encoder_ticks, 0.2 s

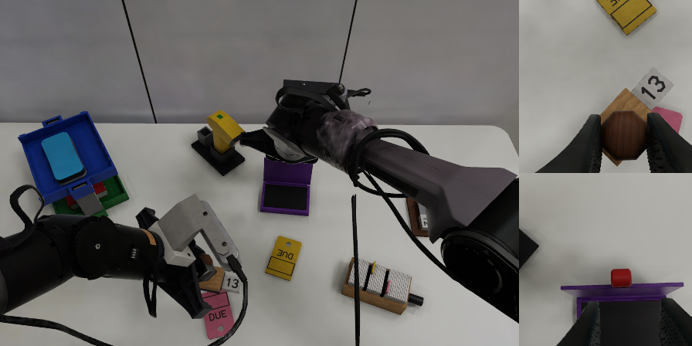R joints 40 124 -104 -29 53 60, 459 -46 129, 50 -6 -86, -13 -99 0, 32. L joints -32 81 -40 -25 27 45, 247 96 135, 27 -43 -86, -85 -53 -1, 24. Camera -2 20 688, 59 -1 -80, -2 -100 0
2501,3464,870,1713,2655,2727,32,1679,2970,1587,1764,2357,2557,24

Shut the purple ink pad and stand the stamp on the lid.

2489,3492,863,1708,2628,2727,32,1679,2970,1587,1764,2357,2557,0
